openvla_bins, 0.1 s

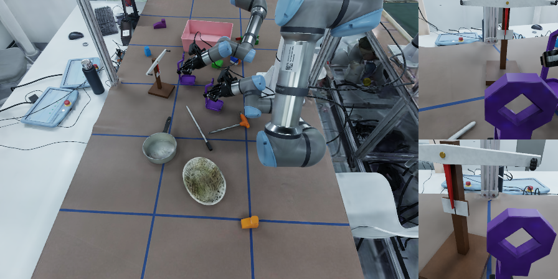R -172 -396 1433, -85 26 46, 7 -81 59, 14. L -15 -242 1322, -81 7 58, 33 -76 55, 15. Camera 1015, 0 -59 -81

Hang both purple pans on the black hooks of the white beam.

120 124 130 128 131 133 0 107 126 128 128 128 128 0
